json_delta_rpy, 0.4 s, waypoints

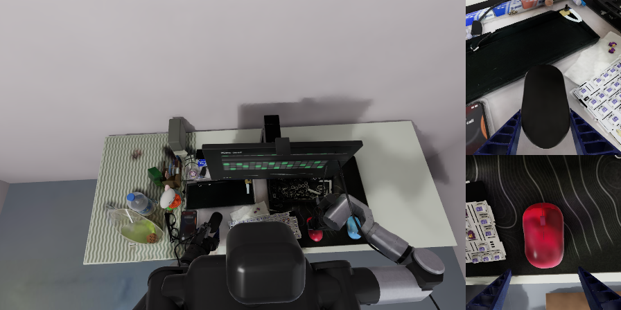R 202 -338 82, 0 1 -100, 0 -100 -1, 77. L 233 134 76, 73 -36 -58, -44 -90 0, 53. Camera 59 27 1268, 40 0 -92, -5 -100 -2

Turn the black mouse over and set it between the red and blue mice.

{"right": {"position": {"x": 0.2, "y": 0.0, "z": -0.1}, "rotation": {"roll": 0.0, "pitch": 0.0, "yaw": -0.1}}, "left": {"position": {"x": -0.2, "y": -0.4, "z": 11.4}, "rotation": {"roll": -0.1, "pitch": 0.0, "yaw": -0.1}, "grip": 0.12}}
